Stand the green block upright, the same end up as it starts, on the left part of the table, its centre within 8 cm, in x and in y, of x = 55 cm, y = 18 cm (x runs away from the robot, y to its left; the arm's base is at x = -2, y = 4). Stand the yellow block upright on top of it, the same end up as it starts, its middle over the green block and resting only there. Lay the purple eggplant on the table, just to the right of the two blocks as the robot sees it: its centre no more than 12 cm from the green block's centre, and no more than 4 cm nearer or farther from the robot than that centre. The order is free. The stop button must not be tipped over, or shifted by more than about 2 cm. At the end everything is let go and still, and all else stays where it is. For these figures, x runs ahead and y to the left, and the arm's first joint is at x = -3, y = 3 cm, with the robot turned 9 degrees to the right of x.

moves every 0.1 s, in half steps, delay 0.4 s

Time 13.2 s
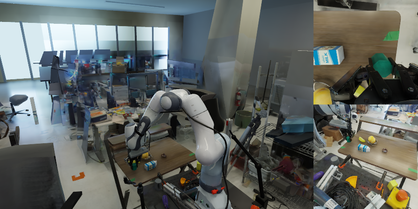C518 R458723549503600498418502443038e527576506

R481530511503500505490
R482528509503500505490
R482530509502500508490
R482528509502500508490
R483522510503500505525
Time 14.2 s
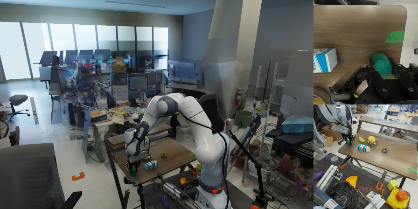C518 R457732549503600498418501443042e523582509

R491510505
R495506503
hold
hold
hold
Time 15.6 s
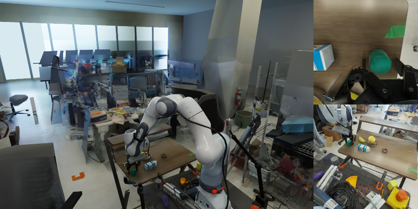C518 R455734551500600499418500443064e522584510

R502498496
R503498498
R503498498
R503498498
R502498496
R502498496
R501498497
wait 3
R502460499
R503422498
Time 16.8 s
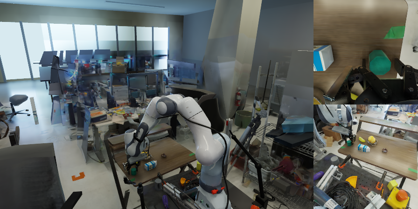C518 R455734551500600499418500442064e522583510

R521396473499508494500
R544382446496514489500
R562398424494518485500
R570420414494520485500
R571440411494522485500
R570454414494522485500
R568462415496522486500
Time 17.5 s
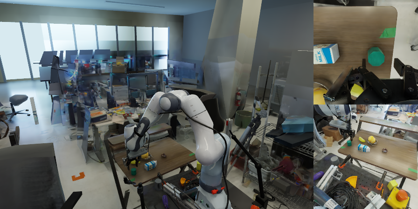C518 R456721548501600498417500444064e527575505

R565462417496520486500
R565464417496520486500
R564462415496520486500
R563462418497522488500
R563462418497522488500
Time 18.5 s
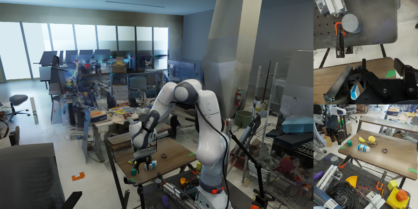C518 R479707518513599490408508461064e543557488

R559470419497520488500
R559474419498520489500
R559480419498522489500
R560494420498522489500
R556504422497520488500
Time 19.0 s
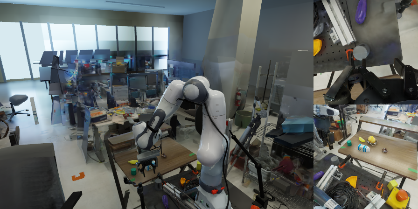C518 R490703504519597485406514470064e551552480

R551512430498518489500
R534510447499516491500
R520518463501514495500
R508524474501512497500
R501528478502512499500
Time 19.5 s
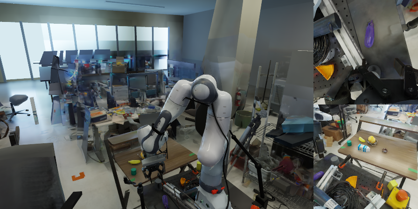C518 R502703489523595480404519479064e557550473

R498530480501510497500
R493530481501510497500
R490528483501508497500
R486526485502508499500
R486524485502508499500
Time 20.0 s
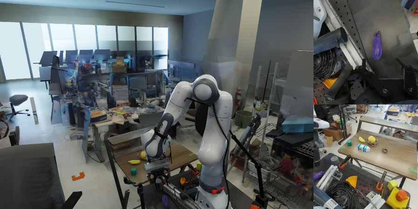C518 R510707483526594478404522484064e558550472

R486522485502508499500
R486522485502508499500
R484518489502506499500
R480512491
R480510493
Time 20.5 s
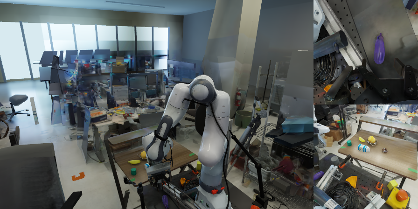C518 R512710481527594477404524485064e555551474

R478506494
R478506494
R478506494
R480506493
R484504496
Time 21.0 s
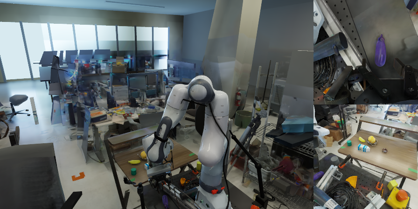C518 R512712480527593476404524486063e553551474

R487504498
R493502500
hold
hold
hold
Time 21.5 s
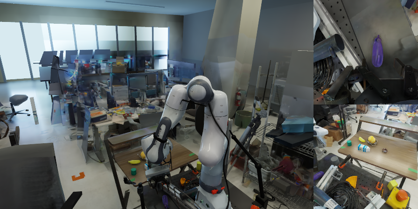C518 R510713479526594477404524488063e552551475

R502498503
R502498503
R504498502
R504498502
R502498503
R504498502
R504498502
R509520499500502500500
R515544494500504500500
R518552491
R519554489
R515546491
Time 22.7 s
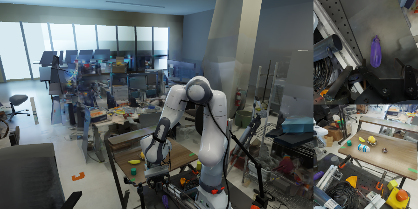C518 R509713479526594476404524488063e550552476

R511538491
R509534492
R508532493
R509532492
R509532492
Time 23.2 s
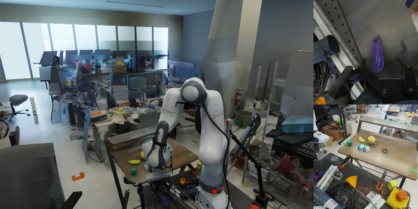C518 R512720478526594476404524490063e545554479

R509532492
R509532492
R508524493500502500460
R506518494500502500460
R503512498500500500460
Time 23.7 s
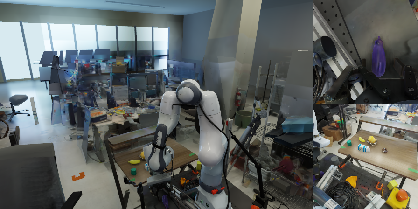C518 R513724477526594476403524490063e540557482

R503508498500500500460
R502506499500500500461
R502506499500500500471
R502506499500500500474
R502506499500500500474
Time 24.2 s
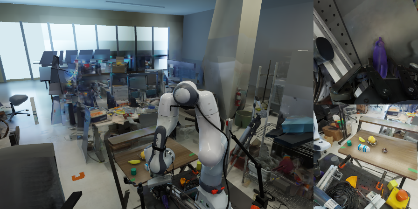C518 R514727476526594476403524490034e537559483

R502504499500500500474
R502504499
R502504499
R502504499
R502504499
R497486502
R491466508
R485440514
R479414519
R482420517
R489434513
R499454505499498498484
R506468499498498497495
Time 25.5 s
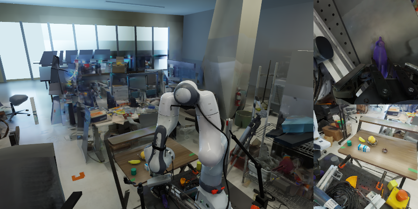C518 R513726477525594476403523491026e538558483

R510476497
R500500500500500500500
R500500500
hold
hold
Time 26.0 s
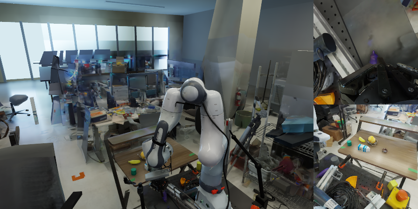C518 R510719479524594476403522491000e545554479

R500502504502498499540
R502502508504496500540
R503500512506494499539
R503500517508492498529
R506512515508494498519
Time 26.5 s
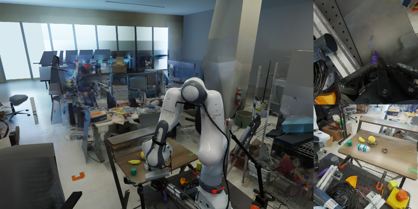C518 R510719479524594476403523491002e545554479

R510524513506496499510
R510532508506496499500
R512538504504496500500
R509534504
R507530503
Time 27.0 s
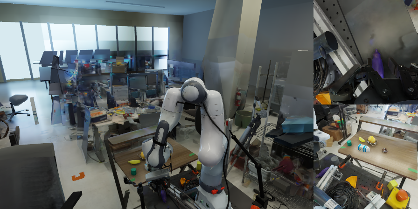C518 R510719480525594478403523489042e545554479

R504528502
R504528502504498500500
R504528502504498500500
R502524503504496500500
R504524502504496500500
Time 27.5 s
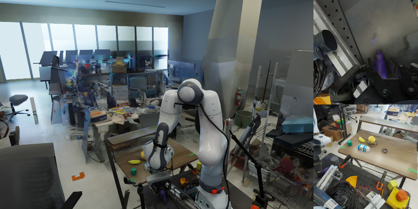C518 R512723480525594479403524489043e542556481

R501526502504496500500
R501522502504498500500
R499518503
R499514505
R497512507
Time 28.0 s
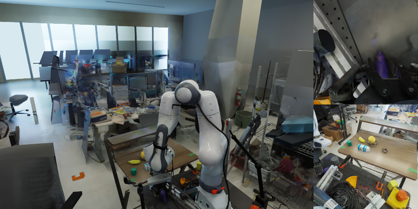C518 R513726480526594479403524489043e539558483

R497510507
R496510505504496500500
R497508502
R497506502
R497506502
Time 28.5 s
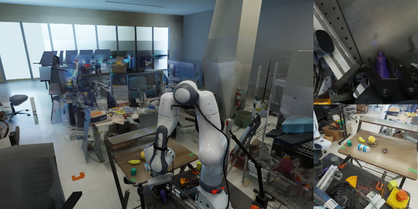C518 R513727479526594479403524489043e537559484

R496506500
R496506500
R496506500
R496506500
R496506500
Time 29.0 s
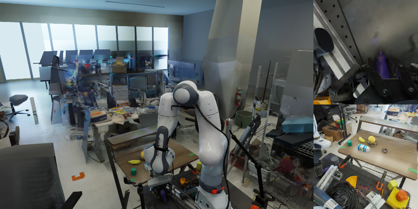C518 R513727480526595481404524488043e537559483

R496506500
R496506500
R496506500500500500482
R496506500500500500482
R498506501500500500486
R498506501
R501506502
R501506502
R501506502
R501506502
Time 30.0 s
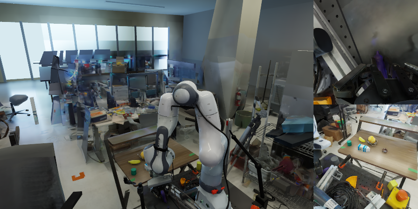C518 R513728480526595482404524488025e537559483

R501506502
R501506502
R501506502
R495506499499496503500
R486508497499490505500
R482508492498482508500
R477508488496476512500
R475508485494472513500
R477508481492468514500
R479510480490466515500
R481510479489464513500
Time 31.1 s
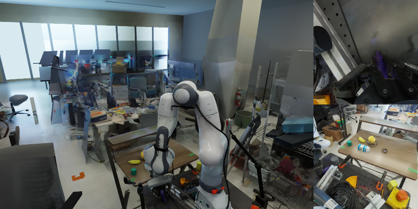C518 R512728480525595483404523485025e537559483

R500500500500500500500
R500500500500500500500
R511498507
R511498507
R511498507
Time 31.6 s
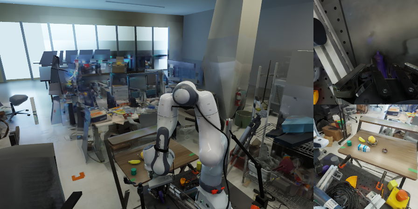C518 R509728479522596484405517473025e536559483

R511498507
R511498507
R511498507
R513498506
R512498504
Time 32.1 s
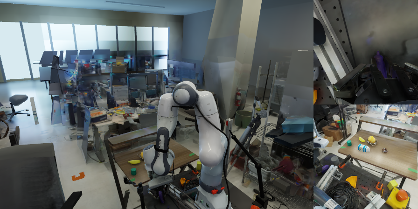C518 R509728479522596484405517473025e536559483

R511498503
R511498503
R511496503
R508492502499498498500
R506492499497490502500
R502494496494484506500
R498494492492476507500
R493494488490470511500
R486496485488468512500
R485496483489466513500
R484498484489466513500
R484500484489466513500
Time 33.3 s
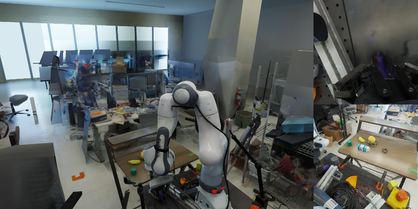C518 R509728479521596484407515468025e536559483

R487500487492474510523
R492500491492484507523
R493500492496490505519
R492498495496492505509
R492498495498494504500
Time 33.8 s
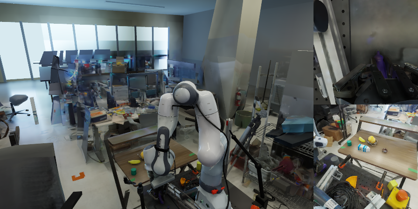C518 R507728477519597482413508451027e537559485

R492498495498494504500
R495498496
R496498498
hold
hold
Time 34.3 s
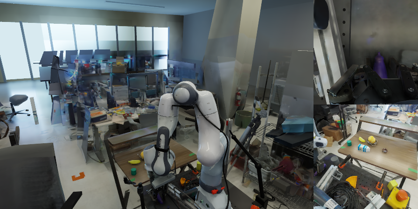C518 R507728476518597481416506447048e537560486

hold
hold
hold
hold
hold
